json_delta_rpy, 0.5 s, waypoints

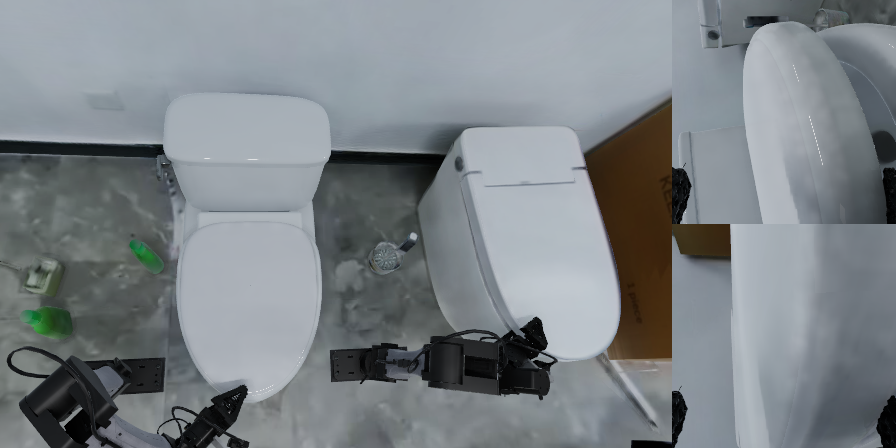R 68 -705 509, 69 -66 -29, -24 17 -95, 94. L -56 28 488, 63 -69 -36, -26 25 -93, 94. Camera -2 -6 1591, 30 -18 -93, -5 -98 18

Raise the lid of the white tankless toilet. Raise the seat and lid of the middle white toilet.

{"right": {"position": {"x": 17.2, "y": 2.8, "z": 134.5}, "rotation": {"roll": -21.1, "pitch": 3.8, "yaw": 2.5}}, "left": {"position": {"x": 40.9, "y": 1.5, "z": 110.8}, "rotation": {"roll": -1.2, "pitch": -5.2, "yaw": 2.8}, "grip": 0.99}}
